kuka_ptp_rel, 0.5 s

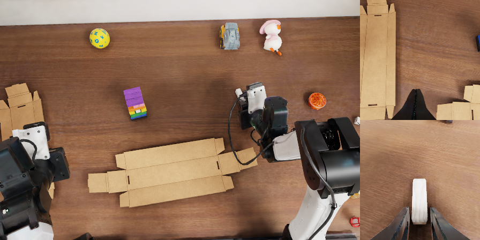R joints 5 116 36 48 -11 -8, 437 -185 13, 81 25 -53, 31 -95 1, 24. L joints 23 48 43 -45 7 9, 237 325 188, 63 14 -76, 20 -98 -1, 0. Camera 33 30 896, 37 -1 -93, -3 -100 0

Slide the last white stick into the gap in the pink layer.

R: PTP_REL {A1 0.15, A2 -0.10, A3 0.17, A4 0.08, A5 0.31, A6 -0.05}
R: GRIP(7.7)
